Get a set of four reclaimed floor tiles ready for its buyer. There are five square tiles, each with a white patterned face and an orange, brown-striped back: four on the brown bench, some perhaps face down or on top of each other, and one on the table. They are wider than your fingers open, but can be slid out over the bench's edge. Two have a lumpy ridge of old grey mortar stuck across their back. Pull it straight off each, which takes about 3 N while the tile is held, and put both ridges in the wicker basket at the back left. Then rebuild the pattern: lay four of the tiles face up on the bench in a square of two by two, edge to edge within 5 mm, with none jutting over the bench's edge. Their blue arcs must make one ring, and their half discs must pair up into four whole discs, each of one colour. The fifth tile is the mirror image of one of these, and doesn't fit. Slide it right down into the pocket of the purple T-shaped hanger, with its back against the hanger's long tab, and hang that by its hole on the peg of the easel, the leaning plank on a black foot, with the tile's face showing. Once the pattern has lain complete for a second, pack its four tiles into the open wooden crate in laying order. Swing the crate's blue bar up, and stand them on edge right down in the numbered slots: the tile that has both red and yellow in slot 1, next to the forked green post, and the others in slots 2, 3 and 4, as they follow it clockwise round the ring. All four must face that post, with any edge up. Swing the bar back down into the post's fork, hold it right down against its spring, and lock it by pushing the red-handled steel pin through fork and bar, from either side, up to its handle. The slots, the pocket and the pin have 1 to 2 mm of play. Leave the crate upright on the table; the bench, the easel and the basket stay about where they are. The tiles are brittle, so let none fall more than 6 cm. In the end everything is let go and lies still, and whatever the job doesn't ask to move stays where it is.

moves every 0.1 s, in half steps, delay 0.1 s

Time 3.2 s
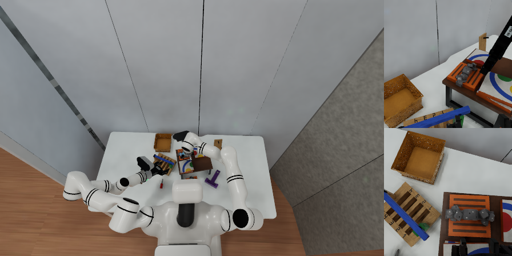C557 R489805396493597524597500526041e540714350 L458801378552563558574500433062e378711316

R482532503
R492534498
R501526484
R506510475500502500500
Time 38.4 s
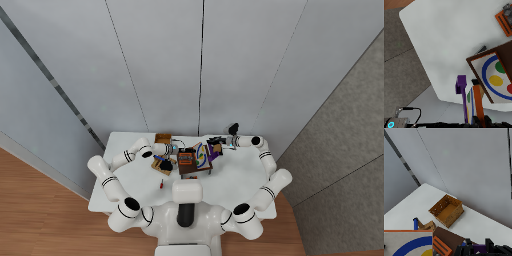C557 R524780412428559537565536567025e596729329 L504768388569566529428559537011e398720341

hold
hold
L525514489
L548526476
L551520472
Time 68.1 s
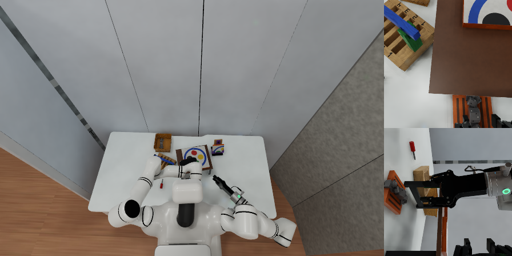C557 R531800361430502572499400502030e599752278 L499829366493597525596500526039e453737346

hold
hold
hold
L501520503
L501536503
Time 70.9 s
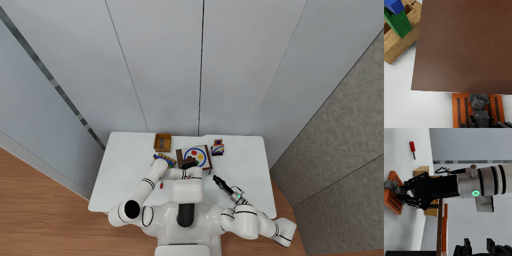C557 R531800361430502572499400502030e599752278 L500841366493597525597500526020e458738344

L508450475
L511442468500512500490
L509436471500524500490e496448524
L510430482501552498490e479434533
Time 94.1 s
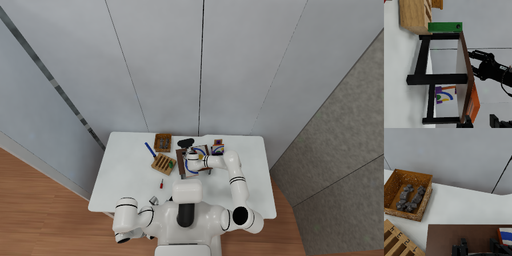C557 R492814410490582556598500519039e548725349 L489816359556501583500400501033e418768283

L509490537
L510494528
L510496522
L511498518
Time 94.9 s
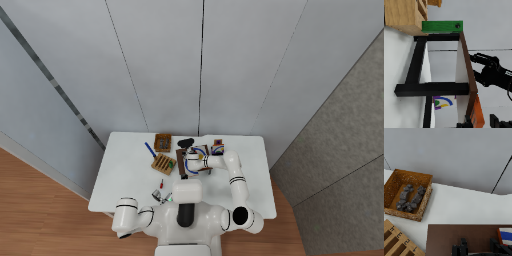C557 R492814410490582556598500519039e548725349 L492815368556500583500400500033e419769287

L511500512
L507500511
L504500506500502500466
L502500501500502500466
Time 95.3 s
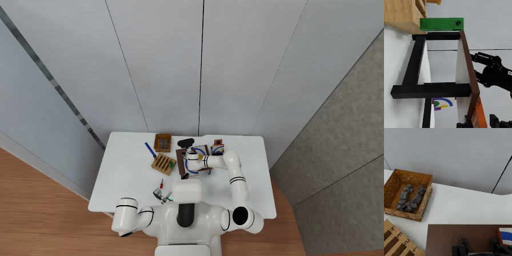C557 R492814410490582556598500519039e548725349 L493815370556500583500400500027e420769289

L500500500500500500479
L500500500500500500490
L500500500500500500490
L500500500500500500490
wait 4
L494478492
L490456484
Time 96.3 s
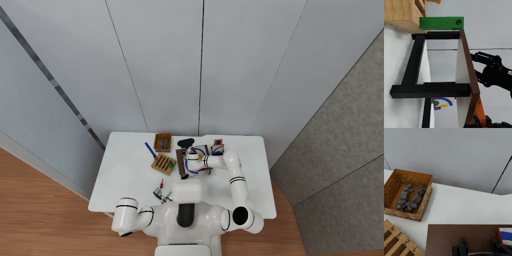C557 R492814410490582556598500519039e548725349 L493814370557500582500400500011e418768288

L449454481501506515490
L415464483501512530490
R502500480 L379482496502516547490
R507500460 L370492506501520555490
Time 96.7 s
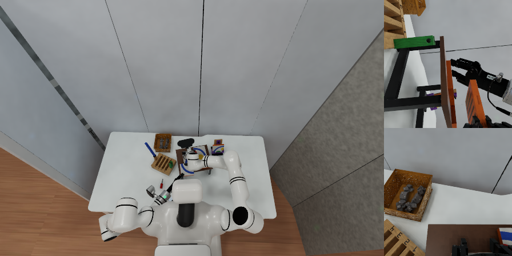C557 R492813409490582556598500518039e548725349 L483804367561507579513401499011e401759284

R508502450e524514497 L363496512502522559490
R509502452e523518495 L367492516503524562490
R510502451 L375496529506528573490
R508502450 L382498539505532582490
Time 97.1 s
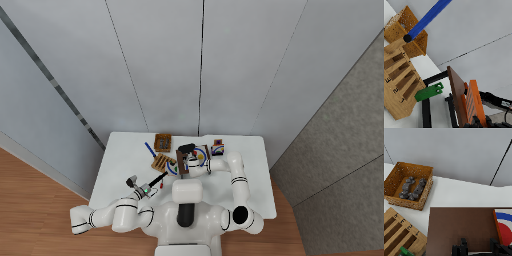C557 R494813400490582556598500518039e551727349 L458803370564533569552415493011e380735290

R510502451 L414506556506534586490
R508500450 L442514569505536588490
R505500470e510518495 L484520581506536584490e517472604
R501500492e508518494 L507524595508536587490
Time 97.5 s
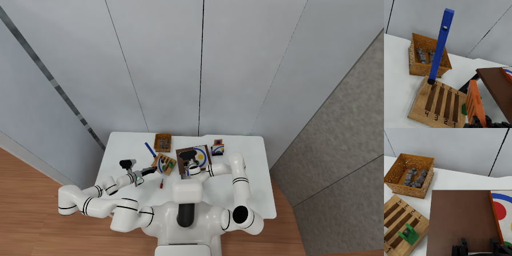C557 R496813391490582556598499519039e553728348 L441807381548567557588459474011e376716306

R498484506 L531534579497530566490
R494464511 L536536571494526551490
R524446535497500501500 L524520543496512526490e549510575
R556440554494500500500 L525498521500506506490e518512523
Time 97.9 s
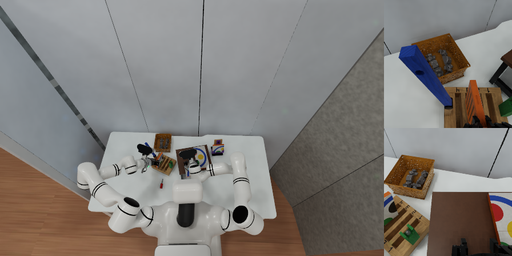C557 R496810391489583555598500519039e556727348 L443815396524584548591499458011e386716328

R594444575490504499500 L507502498
R606450581488504498500
R573470555494506500500
R526486523501508503500e518500495
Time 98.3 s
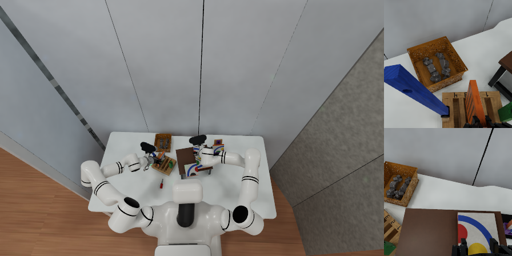C557 R512800404491587549598499520039e568717348 L445815397523585547590500456011e388718331

Re503510499
R496502499
hold
hold
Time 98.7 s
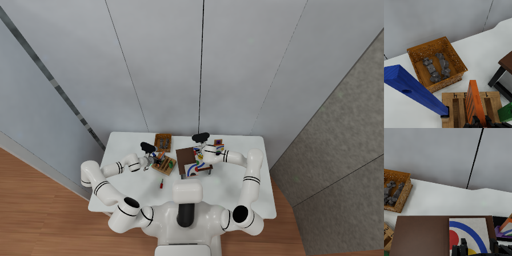C557 R514799405491586549598500518039e570717347 L445815397523585548590500456011e388718331

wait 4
L499506502
L499512504
L497512501
L498512499
L498512499
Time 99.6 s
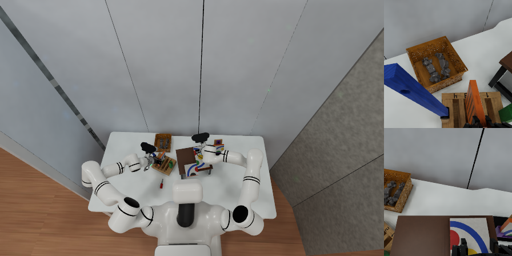C557 R513799405491586549598500518039e570717347 L445816397523585548590500456011e388719331

L498514499
L499514497
L499510497
L499506497
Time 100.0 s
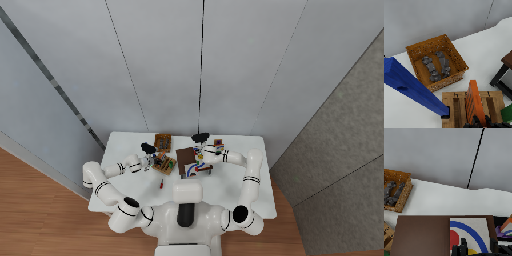C557 R513799405491586549598500518039e570717347 L445818397523585548590500456011e389721331

hold
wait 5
L503502505503500499490
L505502512
L503504505508500496490
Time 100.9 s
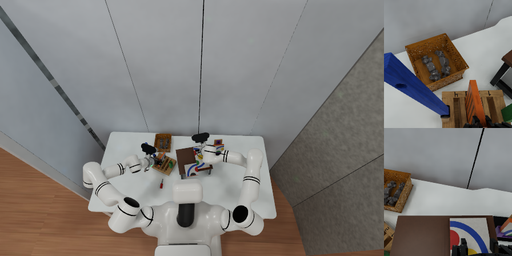C557 R513799405491586549598500518039e570717347 L445819397523585548590500456011e388722330

L498506499513500494490
L495512490515500492490
L495512488515500492490
L495514488515500492490
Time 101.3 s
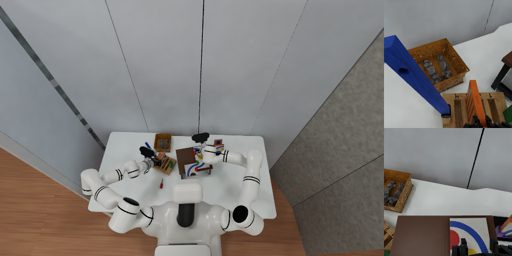C557 R513799405491586549598500518039e570717347 L445820397527579555590501456011e386728323

L495516488513498492490
L497520491508498494490
L496520492505498497490
L499516497
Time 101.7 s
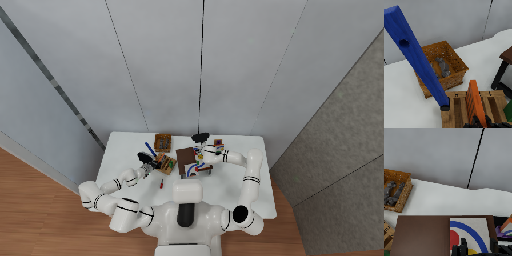C557 R513799405491586549598500518039e570717347 L444824396530573562590500456011e385737314

L499516497503500499490
L498514499
L498514499
L498514499503500499490
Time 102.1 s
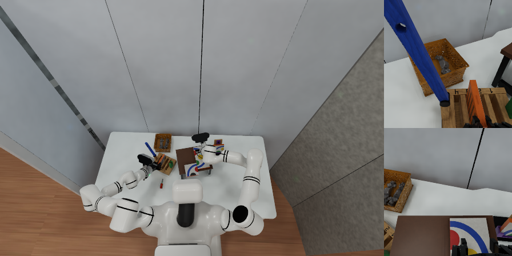C557 R513799405491586549598500518039e570717347 L444827395530572563590500456011e386740311

L500508500
hold
hold
hold
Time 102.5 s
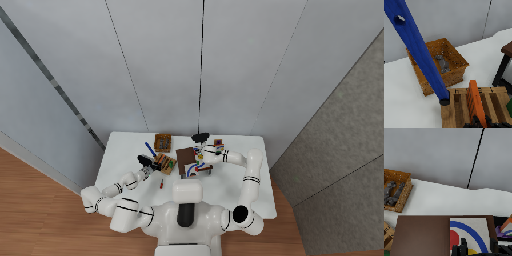C557 R513799405491586549598500518039e570717347 L444828395531571564590500456011e386742310

L499502497498498499514
L499502497498498499509
L499500497500498500506
hold
L492484487
